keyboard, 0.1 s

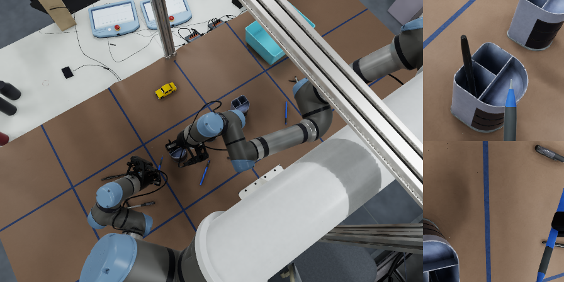R -159 1084 319, -52 85 0, -75 -46 -47, 36. L -235 1167 230, 35 84 41, 89 -16 -43, 6. Camera 1361, 0 95 30, 100 0 0

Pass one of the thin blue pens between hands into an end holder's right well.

R> d2 r7 s5 k1 j2 L> d3 r10 w4 i2 e4 x6
